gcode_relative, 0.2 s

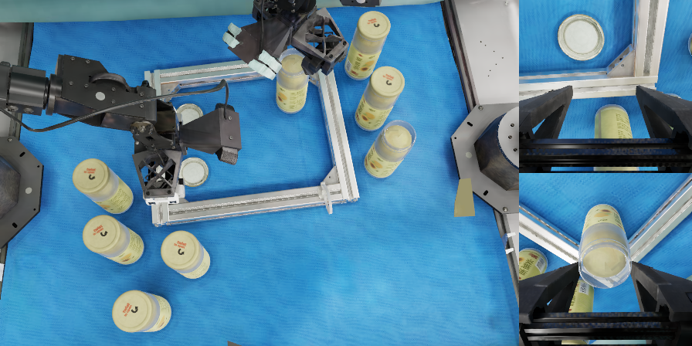R 156 -88 143, 0 2 -100, 73 69 2, 49. L -6 128 88, -4 4 -100, -100 -2 4, 62. Camera -255 -12 784, 32 -1 -95, -6 -100 -1

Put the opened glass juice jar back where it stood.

T1 G91 G1 X-2.0 Y-2.6 Z16.5 A-0.4 B0.1 C-0.1 S34.5
T2 G91 G1 X-13.1 Y7.7 Z12.7 A1.1 B0.5 C-2.0 S63.2
